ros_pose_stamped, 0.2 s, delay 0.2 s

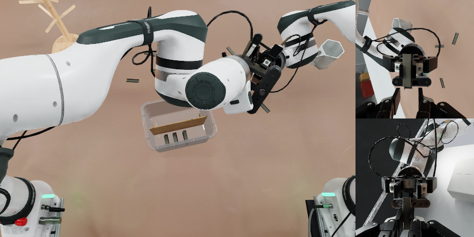R 325 -211 326, -59 44 68, -53 42 -73, 16. L 339 -173 335, 57 -43 -70, -56 42 -71, 32. Camera -93 20 1037, 36 1 -93, -1 -100 -1
right_pose: {position: {x: 0.3255, y: -0.2110, z: 0.3259}, orientation: {x: -0.355, y: -0.182, z: 0.403, w: 0.824}}
right_gripper: {position: 0.0155}
left_pose: {position: {x: 0.3395, y: -0.1732, z: 0.3346}, orientation: {x: -0.412, y: 0.824, z: -0.346, w: 0.175}}
left_gripper: {position: 0.0323}

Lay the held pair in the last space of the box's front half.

right_pose: {position: {x: 0.3018, y: -0.1941, z: 0.3034}, orientation: {x: -0.474, y: -0.231, z: 0.424, w: 0.737}}
right_gripper: {position: 0.0000}
left_pose: {position: {x: 0.3412, y: -0.1235, z: 0.3205}, orientation: {x: -0.492, y: 0.777, z: -0.361, w: 0.156}}
left_gripper: {position: 0.0319}
